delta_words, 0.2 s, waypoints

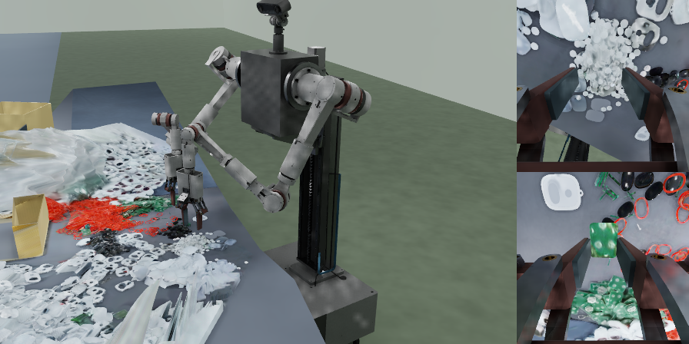R -309 802 1875, -2 100 -1, -80 -2 -60, 29. L -223 784 1629, 1 100 0, -85 0 52, 51. Base. Camera 872, 0 34 94, 100 0 0

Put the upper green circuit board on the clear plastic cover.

R right 37 down 3 away 4 tipaway 0 close 3 L left 1 down 2 near 46 ccw 4 open 2 B500500500
